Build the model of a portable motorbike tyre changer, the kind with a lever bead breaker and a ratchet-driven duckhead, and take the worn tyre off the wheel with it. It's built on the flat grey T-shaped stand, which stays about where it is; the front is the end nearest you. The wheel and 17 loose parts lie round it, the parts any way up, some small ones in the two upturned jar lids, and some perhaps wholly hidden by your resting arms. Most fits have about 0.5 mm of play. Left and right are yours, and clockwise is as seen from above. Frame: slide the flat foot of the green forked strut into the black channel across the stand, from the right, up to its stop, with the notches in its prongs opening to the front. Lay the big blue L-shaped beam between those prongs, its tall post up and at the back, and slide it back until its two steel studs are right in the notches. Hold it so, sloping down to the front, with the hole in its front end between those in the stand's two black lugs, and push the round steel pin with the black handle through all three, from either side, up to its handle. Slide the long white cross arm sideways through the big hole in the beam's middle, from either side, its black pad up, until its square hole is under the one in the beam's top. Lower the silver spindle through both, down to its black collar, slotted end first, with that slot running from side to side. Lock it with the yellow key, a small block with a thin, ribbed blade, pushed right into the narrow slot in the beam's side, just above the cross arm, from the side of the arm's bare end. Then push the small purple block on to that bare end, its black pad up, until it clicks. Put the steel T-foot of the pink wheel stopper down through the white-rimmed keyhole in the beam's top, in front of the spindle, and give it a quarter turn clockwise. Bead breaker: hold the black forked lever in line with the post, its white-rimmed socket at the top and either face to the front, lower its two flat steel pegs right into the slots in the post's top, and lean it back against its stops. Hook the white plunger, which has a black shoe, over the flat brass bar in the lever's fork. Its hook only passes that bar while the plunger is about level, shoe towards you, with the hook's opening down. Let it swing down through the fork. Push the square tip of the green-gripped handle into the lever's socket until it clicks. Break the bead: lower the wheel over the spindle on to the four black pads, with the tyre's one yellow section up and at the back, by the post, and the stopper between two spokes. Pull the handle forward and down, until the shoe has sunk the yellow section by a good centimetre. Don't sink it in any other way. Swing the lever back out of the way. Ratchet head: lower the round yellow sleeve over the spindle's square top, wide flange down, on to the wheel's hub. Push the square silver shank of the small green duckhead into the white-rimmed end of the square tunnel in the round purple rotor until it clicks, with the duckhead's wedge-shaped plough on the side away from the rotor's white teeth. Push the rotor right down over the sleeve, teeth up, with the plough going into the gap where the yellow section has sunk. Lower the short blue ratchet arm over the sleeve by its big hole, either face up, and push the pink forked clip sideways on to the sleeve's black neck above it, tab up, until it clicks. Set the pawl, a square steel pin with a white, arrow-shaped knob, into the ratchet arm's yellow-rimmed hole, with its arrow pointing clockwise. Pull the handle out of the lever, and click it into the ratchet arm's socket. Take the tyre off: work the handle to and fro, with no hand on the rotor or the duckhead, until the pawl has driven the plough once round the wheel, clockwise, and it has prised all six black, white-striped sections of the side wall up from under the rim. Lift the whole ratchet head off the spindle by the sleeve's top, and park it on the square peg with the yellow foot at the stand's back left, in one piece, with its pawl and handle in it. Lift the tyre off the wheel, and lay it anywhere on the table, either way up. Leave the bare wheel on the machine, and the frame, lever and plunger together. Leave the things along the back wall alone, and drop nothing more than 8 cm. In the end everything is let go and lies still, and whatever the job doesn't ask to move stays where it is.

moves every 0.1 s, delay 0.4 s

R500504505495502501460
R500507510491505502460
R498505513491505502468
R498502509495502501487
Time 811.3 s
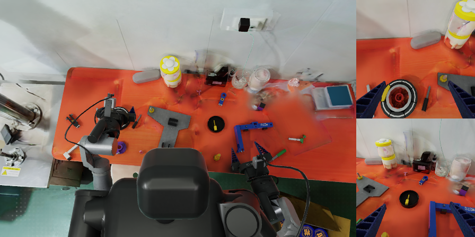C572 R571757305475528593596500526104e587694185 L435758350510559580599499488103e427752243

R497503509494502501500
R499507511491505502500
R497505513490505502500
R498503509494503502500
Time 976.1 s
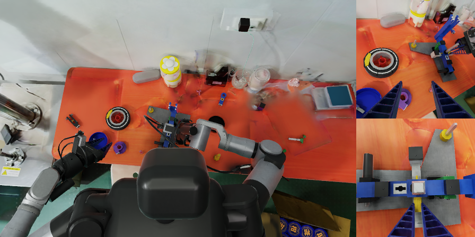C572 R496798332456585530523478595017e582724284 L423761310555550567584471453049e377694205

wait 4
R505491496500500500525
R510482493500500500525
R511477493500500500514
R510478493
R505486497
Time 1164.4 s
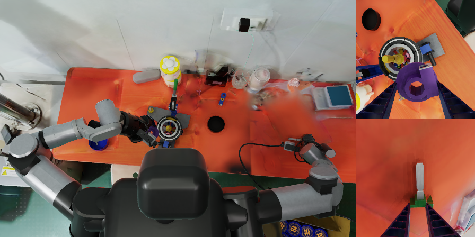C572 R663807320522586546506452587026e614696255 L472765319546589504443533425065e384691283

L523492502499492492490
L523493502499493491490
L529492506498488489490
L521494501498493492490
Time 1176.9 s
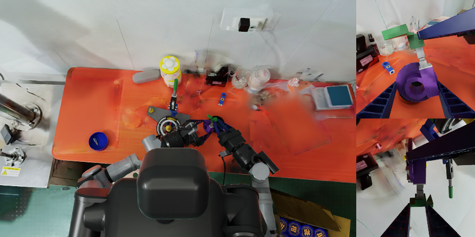C572 R542759333444524580422453459026e578736209 L537775330586523546547501412065e421747262

R498505497
R498505497
R498505497
R498506497
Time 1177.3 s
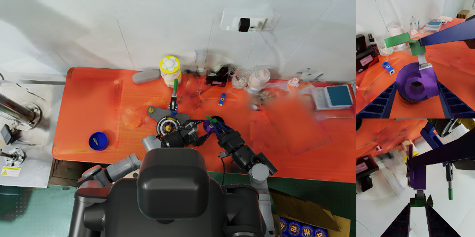C572 R542760332444524580422453459026e576737208 L537775330586523546547501412065e421747262

R498506497
R498505497
R498504498
R498504498
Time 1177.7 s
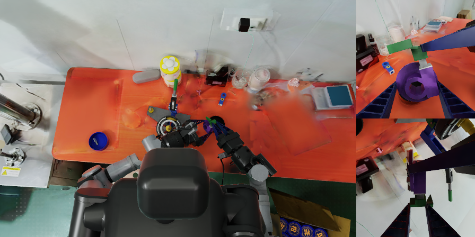C572 R541762331444524580422453459026e575737208 L537775330586523546547501412065e421747262

R498504498
R498505497
R498504497
R499504498
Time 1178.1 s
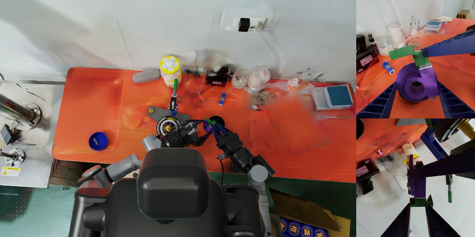C572 R541763330444524580422453459026e574737207 L537775330586523546547501412065e421747262

R498504498
R498503498
R499502499
R499502499
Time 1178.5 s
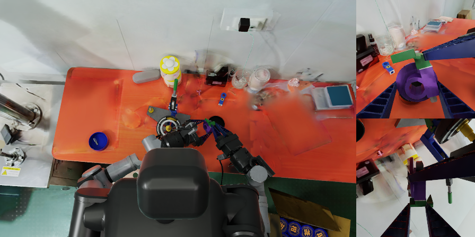C572 R540764330444523580422453459026e573738207 L537775330586523546547501412065e421747262

R499502499
R499502499
R499502499
R499502499
R499502499
R499502499
R499502499500500500515
R499502499500500500515
R499501499500500501512
R501498501 L501502499
R501498501 L501502499
R501498501 L501502499
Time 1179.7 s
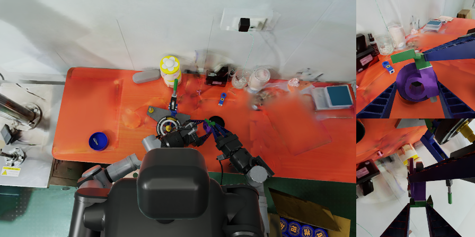C572 R540765329444524579422453459032e572738207 L536775331586523546547501412065e421747262

R501498501
hold
hold
hold
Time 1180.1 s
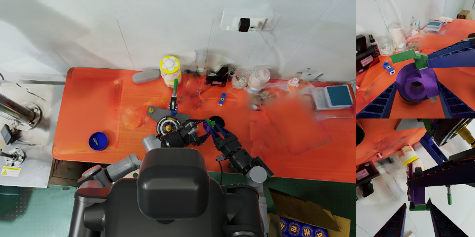C572 R540765329444523579422452459039e572738206 L537775331586523546547501412065e421747263

hold
R503499496500500500540
R505498493500500500540
R506499491500500499527
R505498492500500500508
R505499492
R505499493
R504500494e505494495
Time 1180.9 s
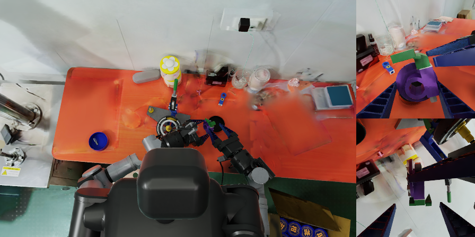C572 R541764328444523580422453459075e572737205 L537775331586523546547501412065e421747263

R503500495e505494496
R502501494
R501500494
R503500495
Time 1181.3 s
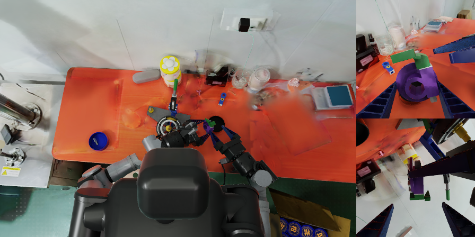C572 R543763325444522580422452459080e572736203 L537775331586523546547501412065e421747263

R503499495
R503500495
R503500495
R503500495
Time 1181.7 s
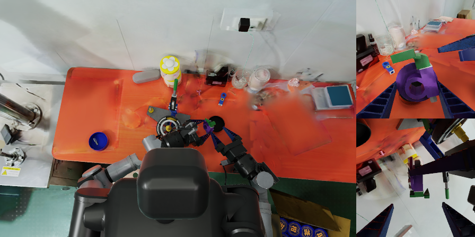C572 R544763323444522580422452459080e573734202 L537775331586523546547501412065e421747263

R503500495
R502500496
R503499496
R503499495
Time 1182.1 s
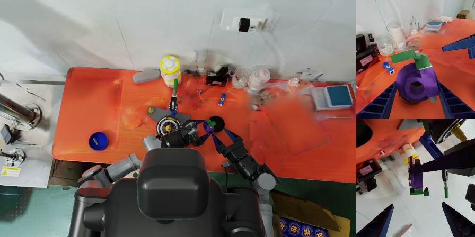C572 R546763322444523580422452459080e572733201 L537775331586523546547501412065e421747263

R502500496
R500501498
hold
hold
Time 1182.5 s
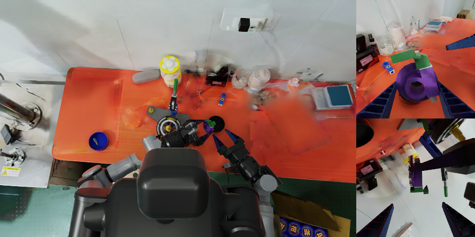C572 R547762320444523580422452459080e572733199 L537775331586523546547501412065e421747263

hold
L485483501493498496490
L471466503486497492490
L465458505485496491490
L467459503486496490490
L470465501486497489490
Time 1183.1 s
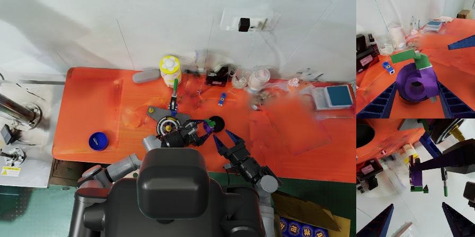C572 R547762319444523580422452459080e572732199 L536774330586524546548498412065e420747263

L471470500486498490490
L474474500486498489490
L477476499486498488490e476485497
L478480498487499488490e475480500
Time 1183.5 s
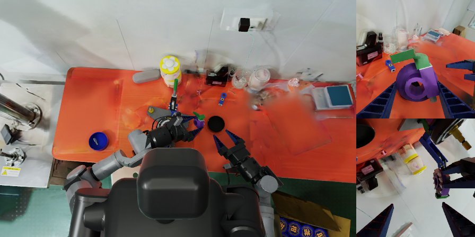C572 R547762319444523580422452459080e572732199 L523759331587522545550472418065e408742262

L478481498487500488490
L482487498489501490490
L489491499494501494490
L486491498491501491490e502514478
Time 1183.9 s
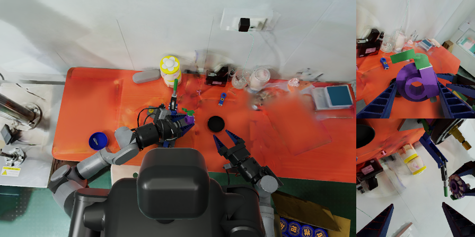C572 R547762319444523580422452459080e572732199 L513749331589516543545447428065e397735262

L483487498489502487490e509524468
L481488499488502486490
L481489500488503486490
L482491499489504486490
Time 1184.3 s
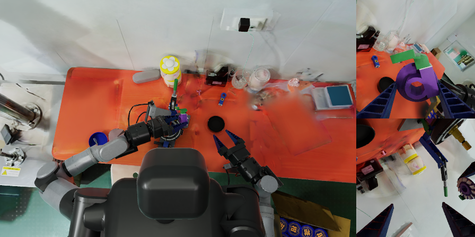C572 R547762319444523580422452459080e572732199 L507743329592509539534432436065e390728263

L485494498490505486490
L487496497490506485490
L489499497491507485490
L490501496491507486490
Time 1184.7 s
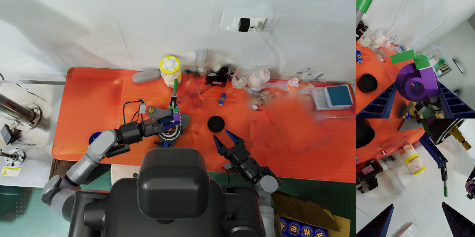C572 R547762319444523580422452459080e572732199 L501737327594496533515417447065e394736253

L494502499495504493490e505503504
L496502499496504494490
L496502496495506491490
L497504496495506491490
